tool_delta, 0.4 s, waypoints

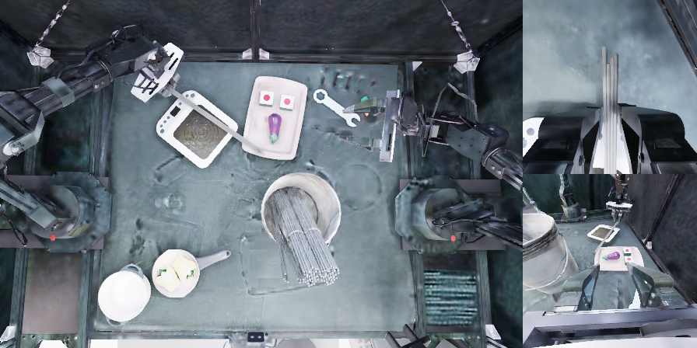R 205 718 197, -93 34 14, 15 -1 99, 52. L -226 837 321, -5 100 2, 57 1 82, 10. Camera 882, 2 99 12, 100 -2 0

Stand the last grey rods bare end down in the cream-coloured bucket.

R500500500500500500501 L480508414492533508493
